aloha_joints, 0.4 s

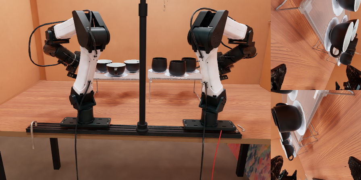R joints -47 66 52 -76 -54 1, 213 -282 216, 61 54 -59, -45 -37 -81, 95. L joints 48 66 52 -74 54 -3, 214 287 213, 62 -52 -59, 46 -37 81, 95. Camera -806 8 443, 95 5 -31, 5 -100 0
[0.843, 1.151, 0.905, -1.293, 0.939, -0.049, 0.99, -0.827, 1.155, 0.910, -1.330, -0.940, 0.026, 0.99]

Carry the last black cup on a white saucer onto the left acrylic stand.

done
